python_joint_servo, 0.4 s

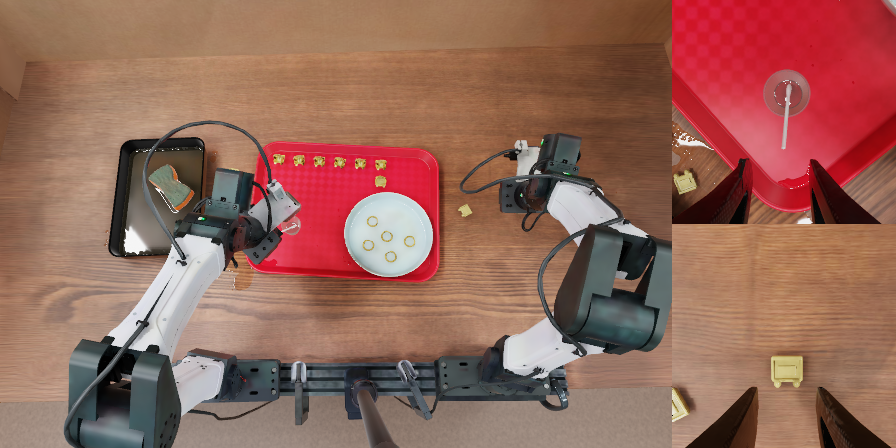R joints -14 101 54 -24 -3 -13, 352 -334 47, 34 -4 -94, -5 -100 2, 35. L joints -12 78 45 -36 8 35, 274 166 99, 30 -22 -93, -73 -68 -7, 35. Camera 15 30 928, 31 1 -95, -2 -100 -1
right.servo_j([-0.248, 1.766, 0.947, -0.411, -0.051, -0.221])
right.gripper.move(0.035)
left.servo_j([-0.207, 1.368, 0.779, -0.634, 0.147, 0.603])
left.gripper.move(0.035)

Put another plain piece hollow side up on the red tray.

right.servo_j([-0.247, 1.881, 0.945, -0.313, -0.067, -0.225])
